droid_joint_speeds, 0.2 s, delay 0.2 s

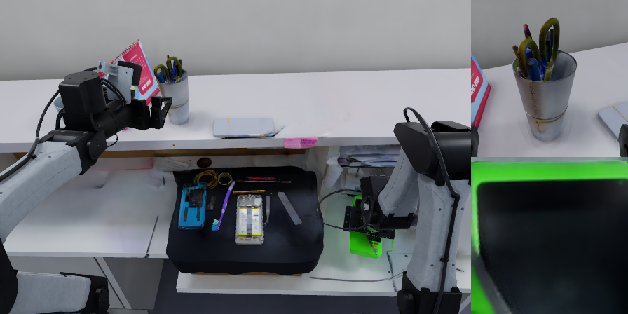R joints 3 117 28 31 10 13, 334 -326 76, 53 -16 -83, -24 -97 3, 81. L joints -6 64 49 3 15 2, 383 230 473, 92 -34 -19, -35 -94 1, 98. Camera -253 -3 872, 74 5 -67, 4 -100 -3

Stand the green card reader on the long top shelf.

[0.09, -1.09, 0.03, -1.13, 0.04, 0.04, 0.28, 0.00, 0.00, 0.00, 0.00, 0.00, 0.00, 0.00]
